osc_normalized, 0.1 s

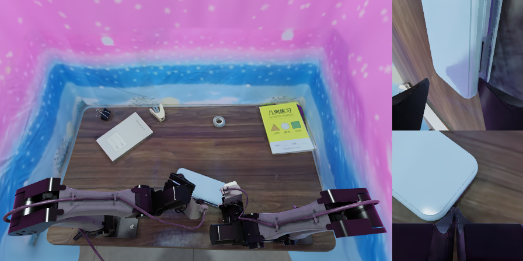R 95 -116 19, 79 25 -56, 32 -95 3, 0. L 152 59 53, 51 -44 -74, -71 28 -65, 62. Camera -90 -18 891, 49 2 -87, 3 -100 -1

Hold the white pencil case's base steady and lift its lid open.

[0.000, 0.000, 0.000, 0.000, 0.000, 0.000, 1.00, 0.000, 0.000, 0.000, -0.003, 0.008, 0.000, -0.41]
